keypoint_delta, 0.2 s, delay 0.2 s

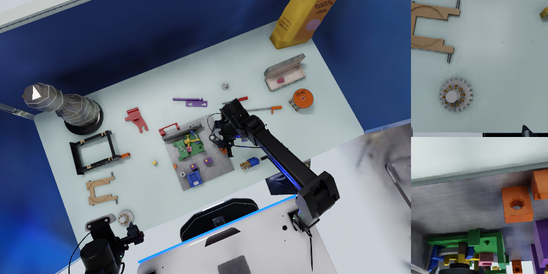R 32 900 137, -51 86 -7, 14 0 -99, 27. L -264 775 -165, -16 88 44, 94 0 35, 79. Camera 968, 0 99 15, 100 0 0

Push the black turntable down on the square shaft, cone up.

R449496483504499475496499529 L500500500505500502496500498
